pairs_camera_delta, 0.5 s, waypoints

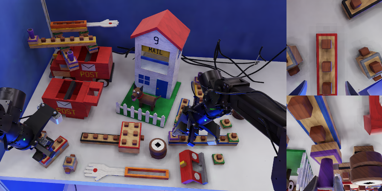R 103 103 767, -52 47 71, -25 71 -65, 18. L -282 144 710, 18 40 90, 84 42 -35, 44. Camera 701, 3 -68 -73

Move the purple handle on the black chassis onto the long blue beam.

R: position x=+10 y=+24 z=+11 rotation rx=-3.3 ry=+3.6 rz=-2.1 grip=-18 | L: position x=+0 y=+0 z=+0 grip=+1
